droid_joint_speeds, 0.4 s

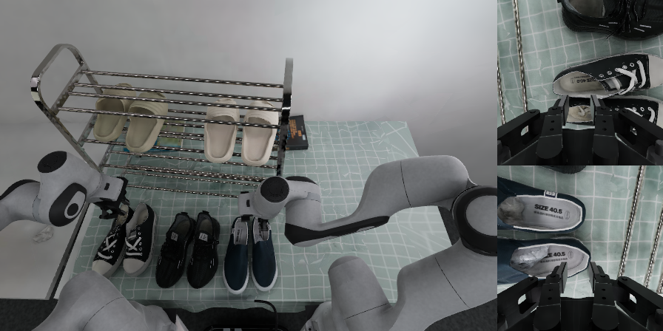R joints 106 -49 -81 -158 -79 130 -49, 337 -77 131, 21 8 -97, 98 1 21, 28. L joints -41 -51 65 -159 46 125 40, 352 392 195, 10 -13 -99, -98 17 -12, 28. Camera -84 -36 1091, 55 0 -83, -2 -100 -1

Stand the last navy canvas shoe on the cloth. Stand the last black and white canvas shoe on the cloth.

[-0.20, -0.20, 0.41, -0.12, 0.22, -0.25, -0.02, 0.67, 0.00, 0.01, 0.00, 0.00, 0.01, 0.01, -0.01, 0.68]
